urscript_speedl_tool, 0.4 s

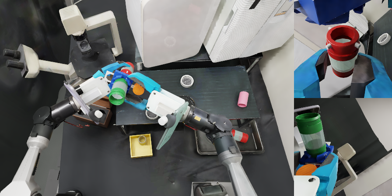R -58 536 273, -89 -12 43, 34 -81 48, 63. L -71 592 364, 87 -3 50, 32 79 -51, 33. Camera 910, 0 92 40, 100 0 0

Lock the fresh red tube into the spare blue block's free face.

speedl(in_tool([0.000, -0.002, 0.001, 0.00, 0.00, 0.00]), a=5) # right
rq_move(209) # right
speedl(in_tool([0.022, -0.001, -0.009, -0.01, 0.01, 0.01]), a=5) # left
rq_move(255) # left
